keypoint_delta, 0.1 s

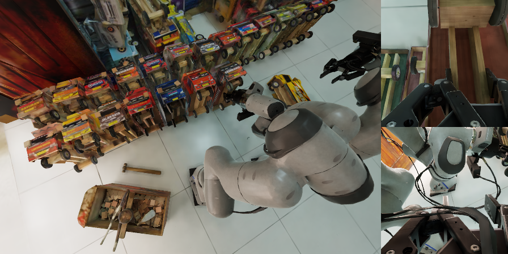R 652 518 403, -80 33 -50, -31 49 82, 50. L 273 744 443, -27 73 63, -91 2 -41, 43. Camera 931, 7 95 30, 100 -7 0

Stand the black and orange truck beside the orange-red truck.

L500498501534497517462499485
